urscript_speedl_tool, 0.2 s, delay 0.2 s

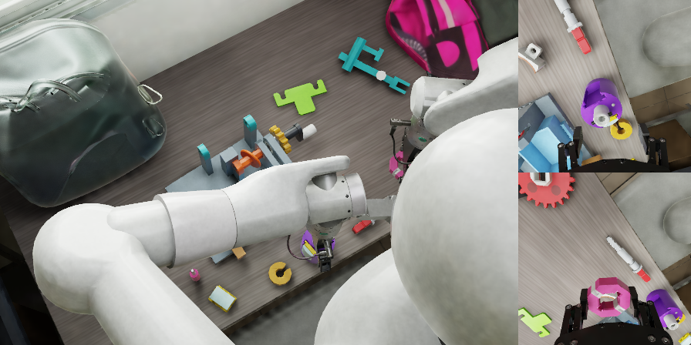R 259 1072 378, 0 100 -2, -9 -2 -100, 49. L 104 1112 247, 2 100 -1, 20 -1 -98, 70. Camera 1220, 0 95 32, 100 0 0

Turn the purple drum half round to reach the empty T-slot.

speedl(in_tool([0.000, 0.000, 0.000, 0.00, 0.00, 0.00]), a=5) # right
rq_move(234) # right
speedl(in_tool([0.018, -0.011, 0.006, 0.01, -0.02, -0.71]), a=5) # left
rq_move(0) # left
